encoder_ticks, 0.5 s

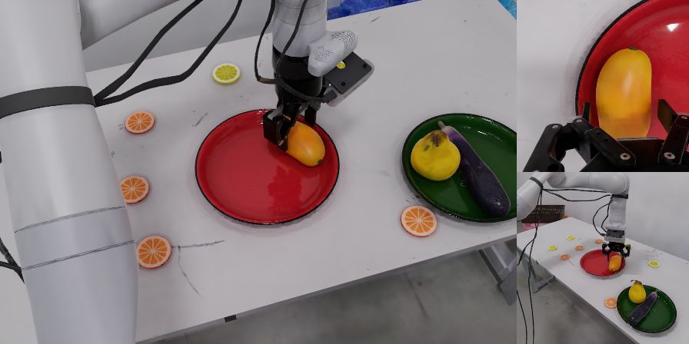R joints 40 68 154 -75 -58 -87 -76, 549 72 42, 0 0 -100, -85 52 0, 74. Camera -2 3 707, 56 15 -81, 19 -98 -4
2504,2816,3800,1189,1388,1055,1180,74

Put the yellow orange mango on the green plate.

2504,2816,3800,1190,1388,1055,1180,42
